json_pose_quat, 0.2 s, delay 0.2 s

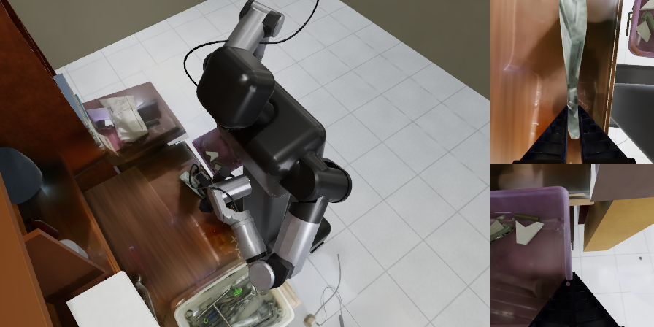R -58 -365 37, 61 -4 -79, -6 -100 0, 2. L 179 -63 80, 8 -42 -90, -99 -10 -4, 16. Camera 374 418 1239, -30 -40 -86, -80 60 0
{"right": {"position": [-0.058, -0.365, 0.037], "rotation": [0.010, 0.946, -0.030, 0.322], "gripper": 0.002}, "left": {"position": [0.179, -0.063, 0.080], "rotation": [0.130, 0.721, -0.658, 0.175], "gripper": 0.016}}

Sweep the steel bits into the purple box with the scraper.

{"right": {"position": [-0.054, -0.361, 0.076], "rotation": [0.009, 0.948, -0.030, 0.316], "gripper": 0.000}, "left": {"position": [0.198, -0.023, 0.099], "rotation": [0.129, 0.766, -0.599, 0.193], "gripper": 0.000}}
